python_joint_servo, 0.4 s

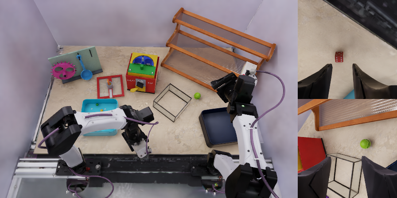R joints -11 58 45 -18 -7 41, 328 -325 216, 86 -5 -51, -40 -68 -61, 52. L joints -61 95 58 -52 15 86, 127 57 49, -22 -14 -97, -54 84 0, 35. Camera -155 3 963, 48 -2 -88, 0 -100 2
right.servo_j([-0.198, 1.004, 0.788, -0.316, -0.122, 0.722])
right.gripper.move(0.052)
left.servo_j([-1.064, 1.659, 1.011, -0.901, 0.253, 1.507])
left.gripper.move(0.035)

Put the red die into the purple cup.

right.gripper.move(0.053)
left.servo_j([-1.066, 1.713, 0.964, -0.795, 0.245, 1.505])
left.gripper.move(0.034)
